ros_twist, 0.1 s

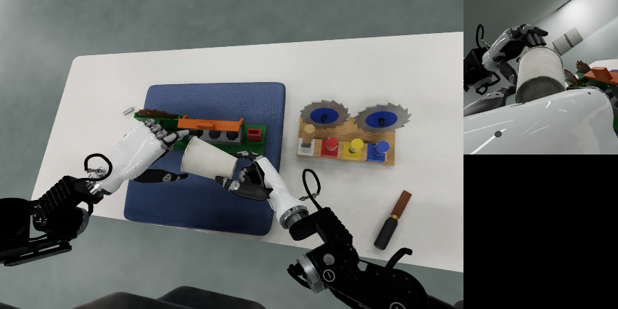R 322 3 221, 24 96 17, 82 -10 -57, 57, tips -36 105 225, -28 177 203, -40 120 159, -60 125 150, -80 130 142. L 339 74 244, 14 -79 -60, 76 -30 57, 89, tips 34 87 227, 23 195 200, 41 123 159, 61 128 151, 82 135 145. Camera 228 -136 745, 22 23 -95, 14 -97 -20

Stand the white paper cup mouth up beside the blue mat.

right_twist: {linear: {x: 0.000, y: 0.000, z: 0.000}, angular: {x: 0.00, y: 0.00, z: 0.00}}
right_gripper: {position: 0.054}
right_thumb: {thumb_x: 0.000, thumb_y: 0.000, thumb_z: 0.000}
right_index: {index_x: 0.000, index_y: 0.000, index_z: 0.000}
right_middle: {middle_x: 0.000, middle_y: 0.000, middle_z: 0.000}
right_ring: {ring_x: 0.000, ring_y: 0.000, ring_z: 0.000}
right_little: {little_x: 0.000, little_y: 0.000, little_z: 0.000}
left_twist: {linear: {x: 0.002, y: -0.011, z: -0.008}, angular: {x: 0.00, y: 0.00, z: 0.00}}
left_gripper: {position: 0.093}
left_thumb: {thumb_x: 0.000, thumb_y: 0.000, thumb_z: 0.000}
left_index: {index_x: 0.000, index_y: 0.000, index_z: 0.000}
left_middle: {middle_x: 0.000, middle_y: 0.000, middle_z: 0.000}
left_ring: {ring_x: 0.000, ring_y: 0.000, ring_z: 0.000}
left_little: {little_x: 0.000, little_y: 0.000, little_z: 0.000}
